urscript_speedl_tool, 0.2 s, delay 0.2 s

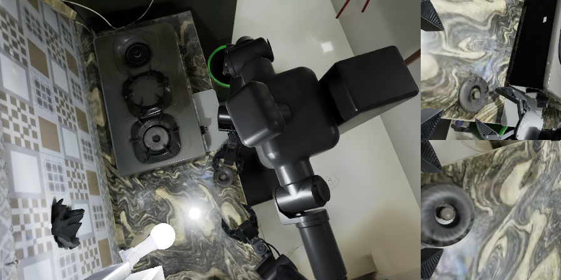R 76 1365 143, -13 77 -62, -98 1 21, 99. L 94 1279 -35, -44 64 62, 82 0 57, 103. Camera 1394, 0 97 22, 100 0 0

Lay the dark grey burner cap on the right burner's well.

speedl(in_tool([-0.019, 0.006, 0.026, 0.00, 0.00, 0.00]), a=5) # right
rq_move(0) # right
speedl(in_tool([0.000, 0.000, 0.000, 0.00, 0.00, 0.00]), a=5) # left
rq_move(0) # left
